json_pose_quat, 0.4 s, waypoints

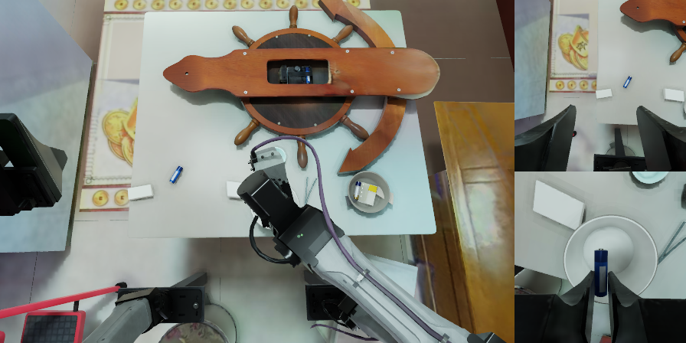R 232 -38 102, 48 15 -86, 30 -95 0, 14. L 251 270 434, 79 6 -61, 2 -100 -8, 63. Camera 148 -1 768, 23 -1 -97, -1 -100 1
{"right": {"position": [0.232, -0.038, 0.102], "rotation": [0.039, -0.953, -0.147, -0.260], "gripper": 0.014}, "left": {"position": [0.251, 0.270, 0.434], "rotation": [0.038, -0.897, 0.010, -0.441], "gripper": 0.063}}

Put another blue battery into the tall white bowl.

{"right": {"position": [0.233, -0.037, 0.068], "rotation": [0.038, -0.953, -0.147, -0.260], "gripper": 0.000}, "left": {"position": [0.251, 0.271, 0.434], "gripper": 0.064}}
